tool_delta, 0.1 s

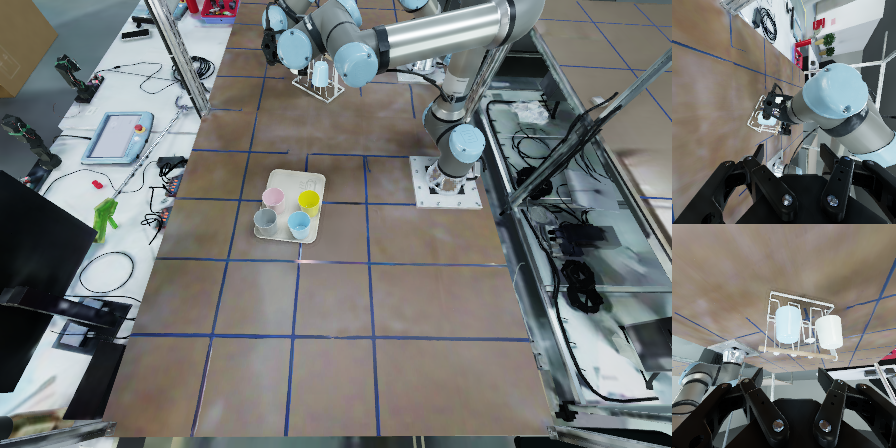R -65 661 1138, 33 64 69, -90 0 43, 84. L -79 514 895, 0 48 88, 0 -88 48, 83. Camera 910, 3 88 48, 100 -4 0

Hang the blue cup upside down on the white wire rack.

R500499499500500500501 L500500500500500500501
